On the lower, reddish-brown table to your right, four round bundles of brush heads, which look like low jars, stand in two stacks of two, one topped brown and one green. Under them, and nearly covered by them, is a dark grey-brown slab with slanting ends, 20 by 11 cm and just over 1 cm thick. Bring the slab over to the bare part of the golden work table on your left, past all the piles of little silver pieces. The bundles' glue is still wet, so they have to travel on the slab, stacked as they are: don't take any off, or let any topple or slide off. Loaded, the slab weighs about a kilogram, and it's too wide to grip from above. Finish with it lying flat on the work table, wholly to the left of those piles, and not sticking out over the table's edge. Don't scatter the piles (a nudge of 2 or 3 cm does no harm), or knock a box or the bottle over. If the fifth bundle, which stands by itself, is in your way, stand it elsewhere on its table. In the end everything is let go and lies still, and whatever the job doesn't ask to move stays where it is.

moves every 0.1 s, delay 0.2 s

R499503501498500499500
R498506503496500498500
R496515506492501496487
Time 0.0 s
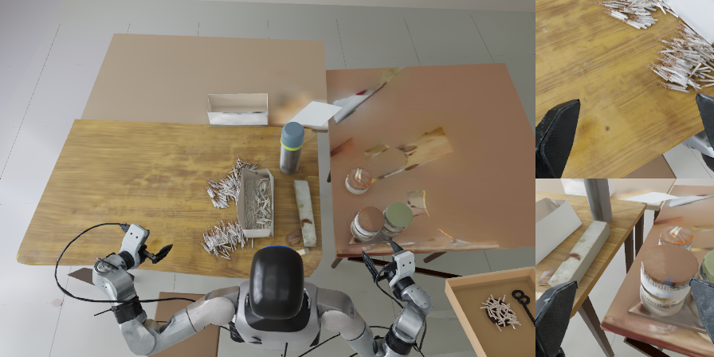C563 R577724312465528589593505535083e575734242 L423729319544561566585495448083e427714254

R494522509488500493487
R492529511484500491480
R491533513482501490486
R491536513481501490480
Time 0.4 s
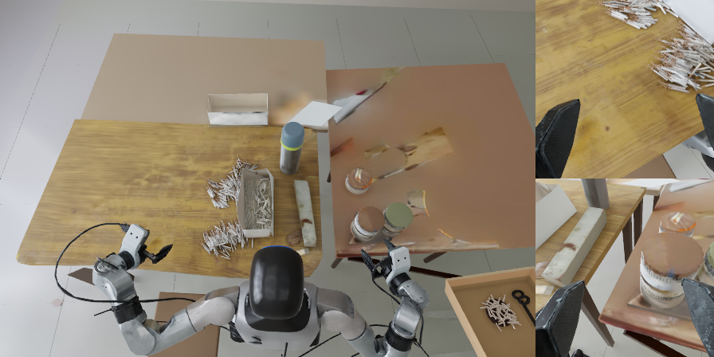C563 R576729314467539586594505534068e577733243 L423729319544561566585495448083e427714254

R489537512480501490486e515484518
R489537512480500490480e516481521
R488537511480500491487
R489536511483502491480
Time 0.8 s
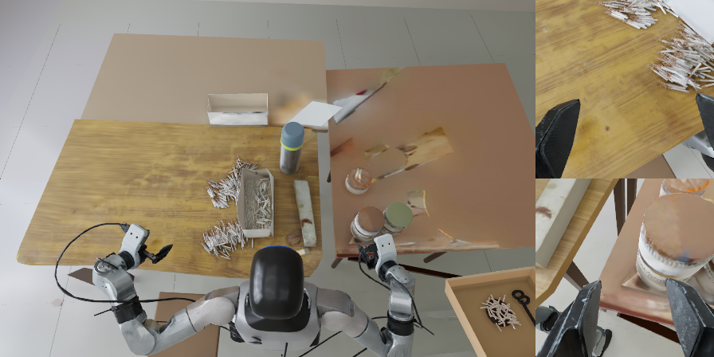C563 R574741319476561576595500531043e582729250 L423729319544561566585495448083e427714254

R490536510484503490486
R489534508490503489484e507482517
R489532508495504487491e505484512
R487526511504505486490
